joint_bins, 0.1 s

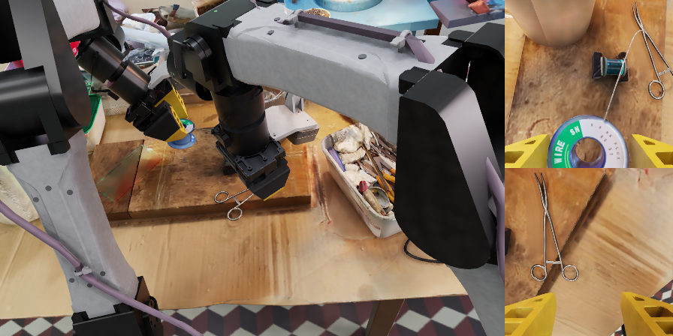R joints 56 126 117 -79 4 100, 254 126 132, 8 0 -100, -69 -72 -6, 43. L joints 23 118 97 -79 32 92, 364 289 121, 8 -54 -84, -92 -36 15, 52. Camera -83 -2 573, 61 24 -76, 22 -97 -12

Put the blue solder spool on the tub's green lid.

128 128 128 128 128 128 121 129 127 131 127 123 115 107
